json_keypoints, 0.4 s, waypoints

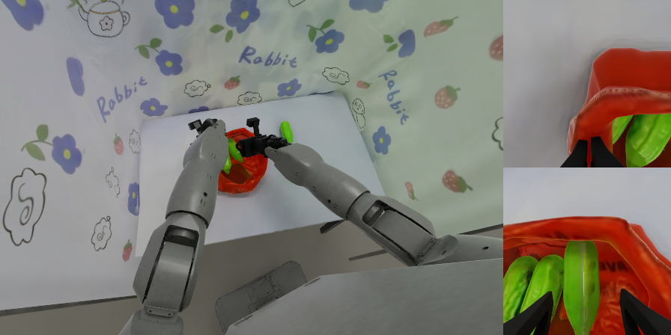R 649 -163 85, 67 32 -67, 8 -93 -37, 56. L 661 -4 112, 25 21 -94, 16 -97 -17, 2. Base. Head -26 65. Camera 180 27 954, 38 -18 -91, -43 -90 0
{"right": {"points": [568.5, -200.9, 165.5, 646.4, -127.4, 99.3, 652.2, -198.0, 71.4]}, "left": {"points": [630.8, -28.7, 225.5, 662.9, -14.4, 110.3, 659.3, 7.1, 114.1]}, "base": [0.0, 0.0, 0.000], "head": [-0.446, 1.139]}

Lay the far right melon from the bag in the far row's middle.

{"right": {"points": [577.7, -195.4, 158.4, 654.1, -119.5, 92.9, 660.2, -189.9, 63.3]}, "left": {"points": [630.7, -28.8, 225.5, 662.7, -13.2, 110.5, 659.5, 6.2, 113.9]}}
